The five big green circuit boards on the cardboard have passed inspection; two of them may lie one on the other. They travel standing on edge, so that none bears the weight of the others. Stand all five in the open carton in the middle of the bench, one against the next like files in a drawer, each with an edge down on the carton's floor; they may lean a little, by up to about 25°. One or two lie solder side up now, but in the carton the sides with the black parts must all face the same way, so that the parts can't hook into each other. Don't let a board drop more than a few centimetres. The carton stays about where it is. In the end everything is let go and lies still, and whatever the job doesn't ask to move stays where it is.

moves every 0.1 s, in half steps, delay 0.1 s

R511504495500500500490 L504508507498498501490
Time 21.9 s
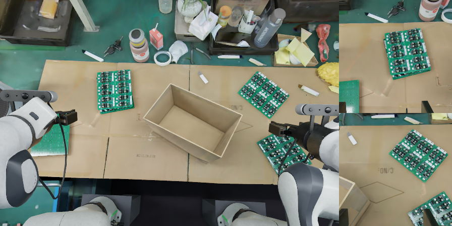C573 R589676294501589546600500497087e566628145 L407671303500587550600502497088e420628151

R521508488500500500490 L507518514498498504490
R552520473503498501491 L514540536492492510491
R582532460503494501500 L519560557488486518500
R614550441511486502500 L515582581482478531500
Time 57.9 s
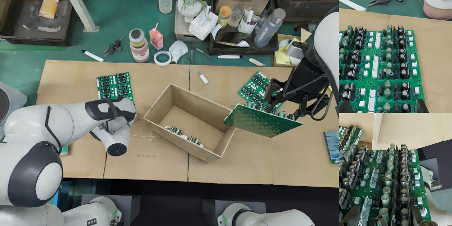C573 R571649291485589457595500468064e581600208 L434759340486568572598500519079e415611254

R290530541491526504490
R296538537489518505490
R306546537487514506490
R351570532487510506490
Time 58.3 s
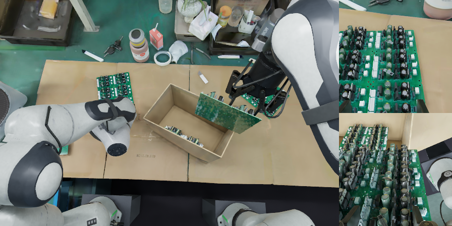C573 R544648295480590461589500455064e577600209 L434759340486568572598500519079e415611254

R388592526487506506490
R424592519486504507490
R446586509486504507490
R456564503486504507490
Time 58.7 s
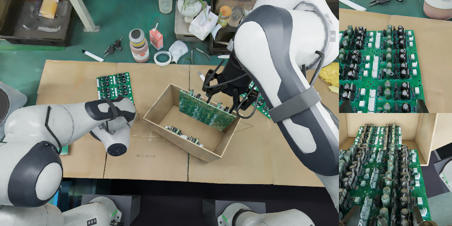C573 R530654299480590461588500453064e574600213 L434759340486568572598500519079e415611254

R458546502488504508490
R460536500489504509490
R458534502489504509490
R460532500489504509490
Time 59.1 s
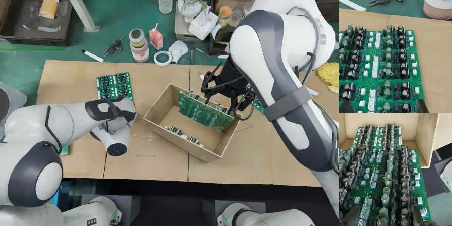C573 R530658299480589460588499453064e573600213 L434759340486568572598500519079e415611254

R458532499488502508490
R458532499488502508490
R458532499488502508490
R458532499488502508490
R458532499488502508490
R464532500490502507490
R473526503493502504490
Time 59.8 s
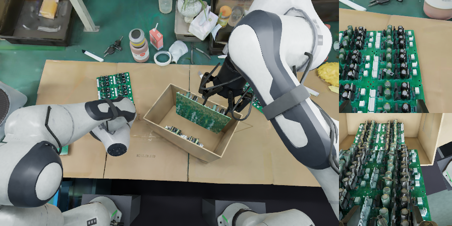C573 R527660299477588458588500452064e573600214 L434759340486568572598500519079e415611254

R485516503
R491504501
R494498499
R494496499
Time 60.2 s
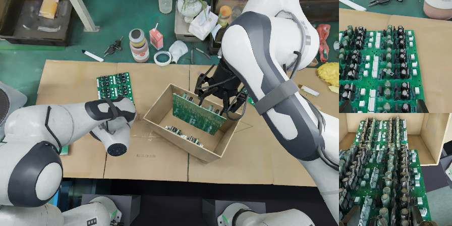C573 R525663299477587456588500452064e572600216 L434759340486568572598500519079e415611254

R494496499
R496496498
R497496499
R497496499
R497496499
R497496499
R497496499
R497496499
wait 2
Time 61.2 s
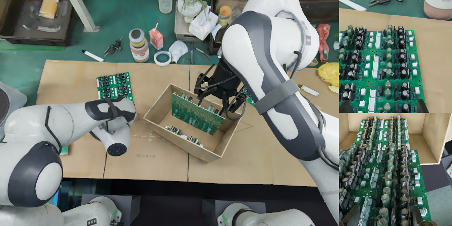C573 R524662299476587456588500452064e572600216 L434759340486568572598500519079e415611254

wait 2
R504498509
R507500522502500499490
R510528529505500497490
R513558534508500494490
R514560529507500496490
R515582512506498494490
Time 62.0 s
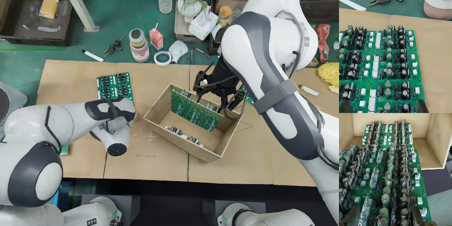C573 R524664303475588460587502450064e572600216 L434759340486568572598500520079e415611254

R515594497506496491490
R515598490509494492490
R514604481511492491490
R515604476511490491490
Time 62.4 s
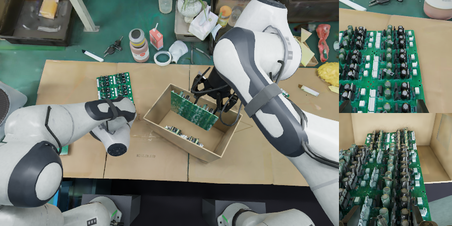C573 R523676305475589462585502448064e572600216 L434759340486568572598500519079e415611254

R517596472513490491490
R518594469513490491490
R518594466513490491490
R520588468513488491490
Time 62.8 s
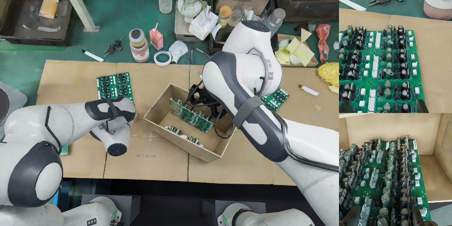C573 R522691303477591466585502447064e572600215 L434759340486568572598500519079e415611254

R518592469513488491490
R518594469514488493490
R518574473512488492490
R517570472512488492490
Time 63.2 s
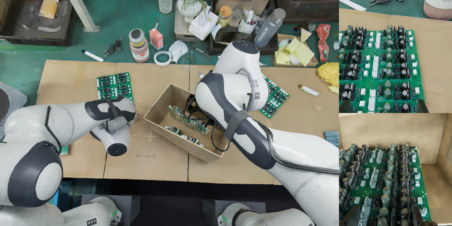C573 R521704301479593470585502447064e572600213 L434759340486568572598500519079e415611254

R517564472512488492490
R516546477510488493490
R517544475510488493490
R515538476508488494490
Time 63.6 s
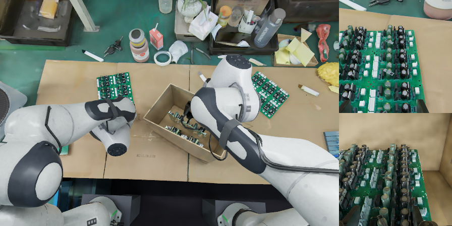C573 R520713299480594472585502447064e571600213 L434759340486568572598500519079e415611254

R517530479508488494490
R516528477508488494490
R516526480508488494490
R514522481507488496490
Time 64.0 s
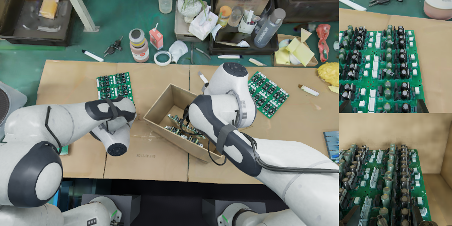C573 R520718297481595474585503447064e571600213 L434759340486568572598500519079e415611254

R514520481507488496490
R515518483507488496490
R515518483507488496490
R513516484507488496490
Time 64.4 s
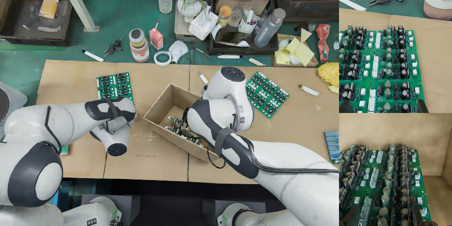C573 R520721296482595475585503447064e571600213 L434759340486568572598500519079e415611254

R512516482507488496490
R512516482505488497490
R513512484505488497490
R513508484505488497490
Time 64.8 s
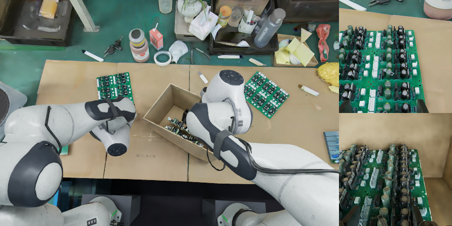C573 R520723296482595476585503448064e571600213 L434759340486568572598500519079e415611254

R514506486503488498490
R514504486503488498490
R514502486503488498490
R514502486503488498490
R514502486503488498490
R514502486503488498490
R514502486503488498490
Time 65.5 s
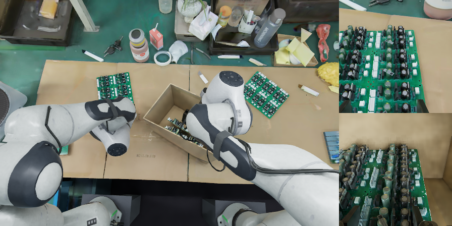C573 R520724296482596477585503448064e571600213 L434759340486568572598500519079e415611254

R513502487502490496490
R511500491502494496490
R506498494
R503498498
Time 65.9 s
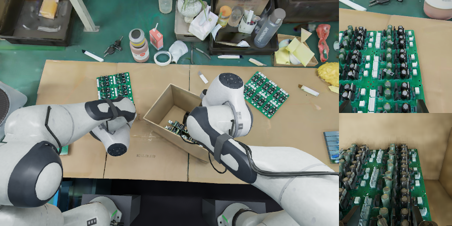C573 R521724294484596476587503451064e571600212 L434759340486568572598500519079e415611254

hold
hold
hold
R503502501502498499514 L500502500
R501504502502500499514 L503506501
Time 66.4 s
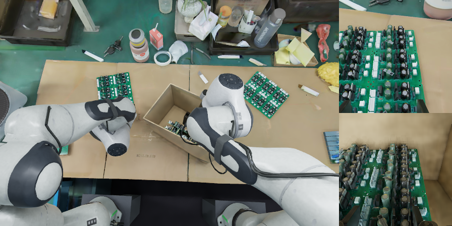C573 R521724294484596477588502452064e571600211 L434759340486568572598500519079e415611254

R501504502500500500514 L504516502
R501504502500500500508 L506524506
R502506499 L506534508
R502510499 L506542513e463534549
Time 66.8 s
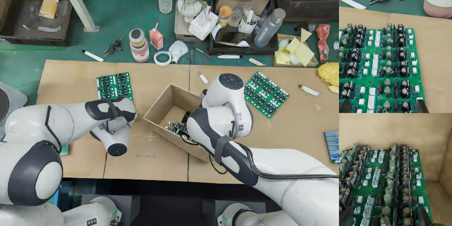C573 R521723294484596478588503452078e572600211 L434760339486568572598500520079e415611255

R503504498 L507544517e456540553
R503496498 L504548521
R503482498 L503542522
R502470496 L503534522
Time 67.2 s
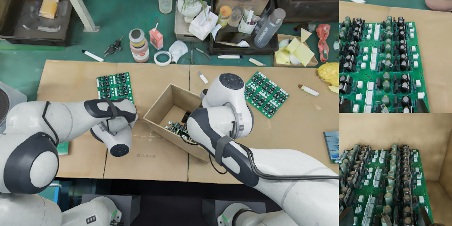C573 R521723294484596478588504452078e572600211 L435764339485568571598501520079e411614258

R505444497 L509522521
R506420501 L507512517e467522519
R532394515499500498500 L505506516e466518513
R556378527 L504502514
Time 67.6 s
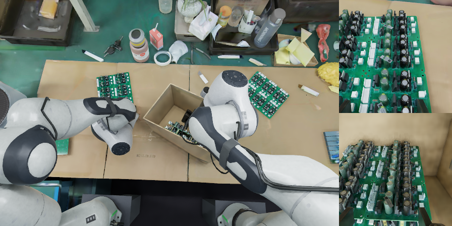C573 R521717294484596478588505454078e574600207 L435768340484569570598501521079e408617262

R609398545507494507500 L502504511
R648424558514486514500 L504506509
R676458563528470524500 L507504510e473514510
R687480561540458531500 L509504511e472516512
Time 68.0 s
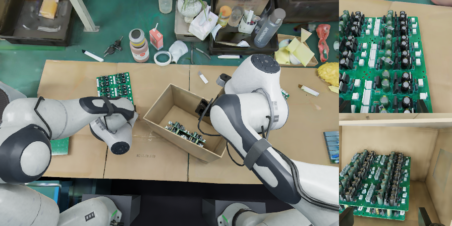C573 R535698300480597485591512459078e580601198 L434768341484569570598501521079e405618263

R682496557551450533500 L507504510
R674506553560446532500 L502508506
R662518549566446528500 L503508505
R654524547567448525500 L506506506
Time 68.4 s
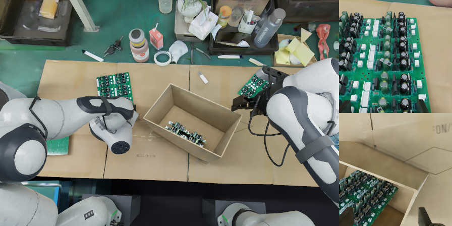C573 R564696311465594504593535490078e588603191 L434768341484569570598501521079e403619263

R639536547566452521500e545512499 L507504507e475514509
R627544550566456521500e548510521 L507502507e472516509
R612556553565462515500 L504504507
R607566554564466510500 L502506503
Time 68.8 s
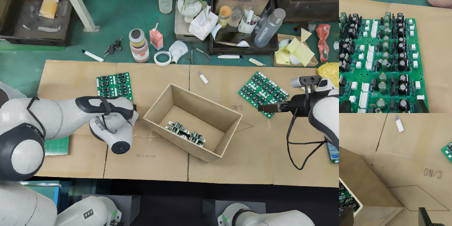C573 R585699316453585523588541525078e595605188 L435767341485569571598501520079e401619263

R601576551560470504500 L504508502
R598580550558474500500 L507506503
R604586551557478496500 L508504504
R609586555562480495500 L508502504e477514505
